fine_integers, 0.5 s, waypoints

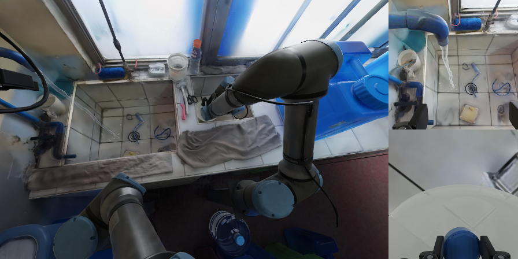R 547 -240 149, 1 23 -97, -79 -59 -15, 44. L 372 358 724, 48 0 -88, -2 -100 -1, 88. Camera 73 -1 1060, 36 -14 -92, -17 -98 8
54680,-24027,14853,-26229,12922,1378,4427,37156,35839,72384,-30400,277,-7783,8760

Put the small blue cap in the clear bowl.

54223,-23603,14462,-26235,12947,1580,5731,37157,35839,72387,-30399,277,-7784,8760
